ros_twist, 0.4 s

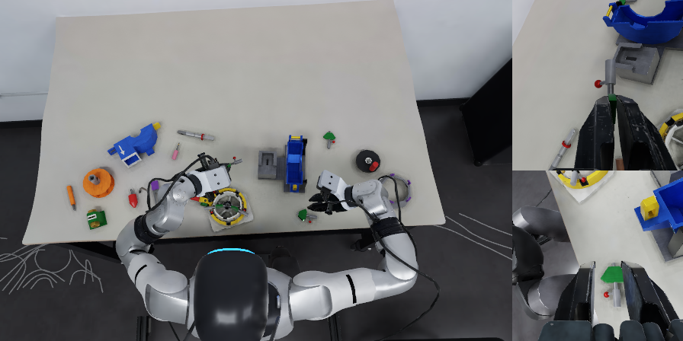R 237 -182 97, 4 73 -68, 90 -32 -29, 20. L 314 38 176, 57 -61 -55, -81 -33 -48, 5. Camera -10 -36 1051, 34 0 -94, -1 -100 -1

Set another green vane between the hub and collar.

right_twist: {linear: {x: -0.028, y: -0.062, z: -0.071}, angular: {x: -0.13, y: 0.01, z: 0.10}}
right_gripper: {position: 0.021}
left_twist: {linear: {x: -0.036, y: -0.013, z: -0.078}, angular: {x: -0.14, y: 0.60, z: 0.52}}
left_gripper: {position: 0.000}
